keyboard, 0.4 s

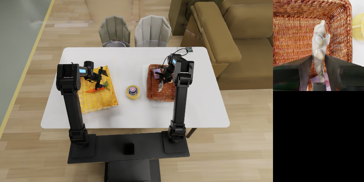R 195 954 579, -31 94 -16, -95 -29 14, 25. L -227 926 579, 47 84 27, -25 42 -87, 65. Camera 1052, 0 88 47, 100 0 0

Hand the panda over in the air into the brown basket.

R> d29 f10 s10 k1 q1 l6 x25 L> a35 f8 s5 k9 q13 j1
